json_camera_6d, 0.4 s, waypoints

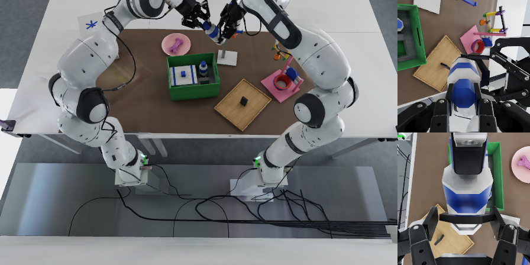R 92 -442 961, -46 36 81, -8 -93 37, 70. L 33 -457 917, 63 24 74, 77 -28 -57, 29. Camera 1193, 1 -36 -93
{"right": {"position": [0.092, -0.442, 0.961], "rotation": [-0.886, -0.102, -0.452, -0.079, -0.928, 0.365], "gripper": 0.070}, "left": {"position": [0.033, -0.457, 0.917], "rotation": [-0.069, -0.931, 0.358, 0.771, -0.278, -0.573], "gripper": 0.029}}

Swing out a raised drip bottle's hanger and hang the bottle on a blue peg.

{"right": {"position": [0.095, -0.442, 0.963], "rotation": [-0.890, -0.097, -0.446, -0.084, -0.926, 0.369], "gripper": 0.022}, "left": {"position": [0.033, -0.458, 0.915], "rotation": [-0.070, -0.932, 0.356, 0.768, -0.278, -0.577], "gripper": 0.000}}
